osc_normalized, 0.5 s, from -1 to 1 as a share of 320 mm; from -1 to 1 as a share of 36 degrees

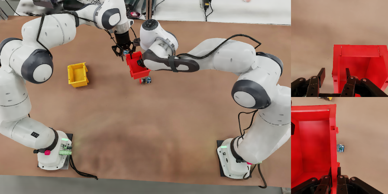R 423 -9 218, 2 1 -100, 34 -94 0, 11. L 475 120 228, -35 -13 -93, 35 -94 0, 47. Camera -186 -16 1200, 39 2 -92, 4 -100 0

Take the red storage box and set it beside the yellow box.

[0.000, 0.000, 0.000, 0.000, 0.000, 0.000, 0.99, -0.012, -0.003, -0.027, -0.013, -0.004, -0.009, 1.00]
